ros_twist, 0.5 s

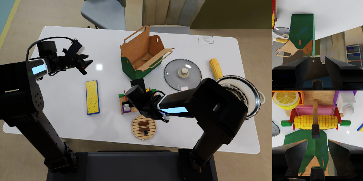R 291 -30 168, 59 9 -80, -14 99 1, 41. L 453 205 259, 52 -64 -57, 77 63 -1, 34. Camera -3 -4 912, 40 -2 -92, -4 -100 0

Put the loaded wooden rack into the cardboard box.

right_twist: {linear: {x: -0.001, y: 0.000, z: -0.001}, angular: {x: 0.00, y: 0.01, z: 0.00}}
right_gripper: {position: 0.042}
left_twist: {linear: {x: 0.000, y: 0.000, z: 0.000}, angular: {x: 0.00, y: 0.00, z: 0.00}}
left_gripper: {position: 0.035}
